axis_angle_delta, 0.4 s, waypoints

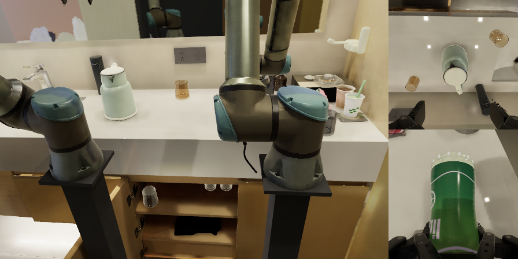R 480 -280 28, -8 -41 -91, -98 20 0, 61. L 370 381 522, 49 3 -87, -2 100 2, 88. Camera -611 -143 592, 86 13 -50, 12 -99 -6

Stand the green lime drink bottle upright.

right position: 0.0 0.0 3.4; rotation: 0.87 -0.45 0.20 0.4; gripper: 2.2
